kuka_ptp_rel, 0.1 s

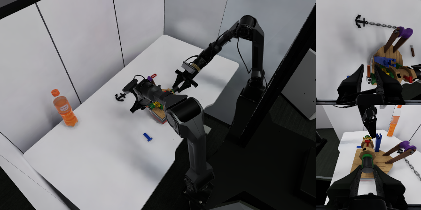R joints 11 110 -45 -83 -55 33, 319 -68 113, 21 88 -43, 97 -23 -1, 30. L joints -21 105 -74 -16 41 -1, 392 116 123, 27 -31 -91, -21 -94 26, 29. Camera -38 620 937, 36 -51 -78, -82 -57 0

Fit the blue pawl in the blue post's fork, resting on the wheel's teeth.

R: GRIP(15.3)
L: PTP_REL {A1 0.18, A2 -0.41, A3 -0.10, A4 0.18, A5 0.52, A6 -0.08}
L: GRIP(30.1)
